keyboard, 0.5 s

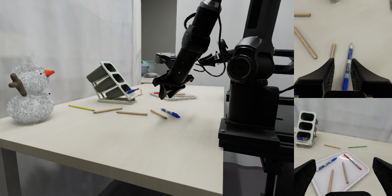R 299 -16 1011, -94 22 28, 25 -15 96, 100. L 69 105 656, -31 78 54, 84 -4 54, 30. Camera 181, 0 18 98, 100 0 0

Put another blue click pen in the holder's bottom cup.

L> d15 f8 s16 i1 e4 j2
